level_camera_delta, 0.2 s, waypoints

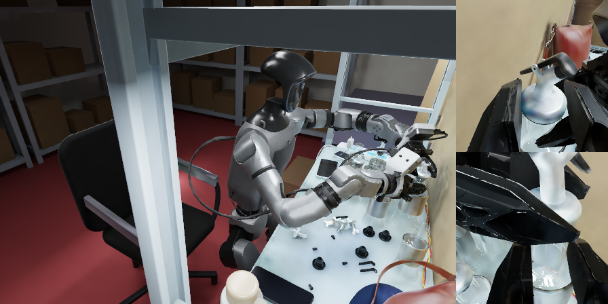R 477 400 589, 94 22 27, 28 1 -96, 25. L 476 362 583, -12 18 -98, -99 -1 12, 34. Camera 610, 0 46 89, 100 0 0

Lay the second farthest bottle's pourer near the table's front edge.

R500501500500500500475 L502490501501499501466
